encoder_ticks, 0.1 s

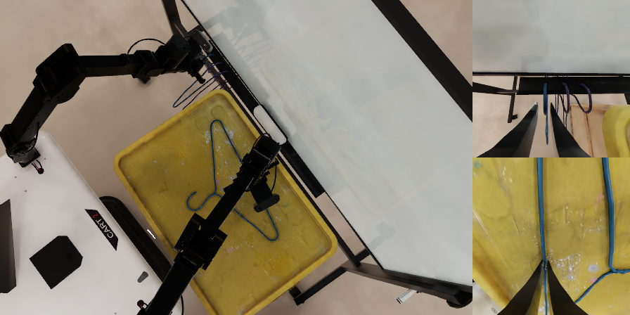R joints 16 142 116 -62 2 119, 454 -165 -48, 0 -1 -100, -98 21 0, 6. L joints -9 136 89 1 -3 -4, 581 219 -35, 69 -5 -73, -7 -100 0, 18. Camera 279 -311 1304, 13 16 -98, 77 -64 0
2230,3668,3363,1341,2068,3403,6,1944,3600,3066,2063,2014,2004,18

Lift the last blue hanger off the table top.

2230,3674,3370,1330,2066,3403,0,1944,3600,3066,2063,2014,2004,19
